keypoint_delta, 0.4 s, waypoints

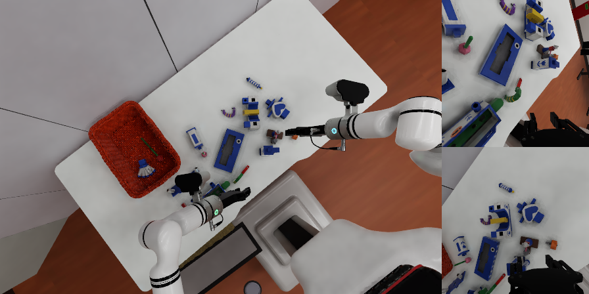R 238 688 108, -36 93 7, 93 36 0, 49. L 67 713 -76, 61 77 20, 76 -63 12, 32. Camera 825, 0 100 9, 100 0 0

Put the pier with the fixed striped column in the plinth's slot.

R499510493491489512473495476 L495500487511487502509497494
